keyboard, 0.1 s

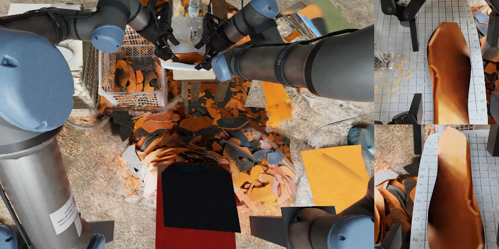R 42 744 539, -61 79 0, 0 1 100, 88. L -32 713 547, 58 81 -3, -3 -1 -100, 64. Camera 758, 1 94 35, 100 -1 0

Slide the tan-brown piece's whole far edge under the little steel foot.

R> x1 L> x1
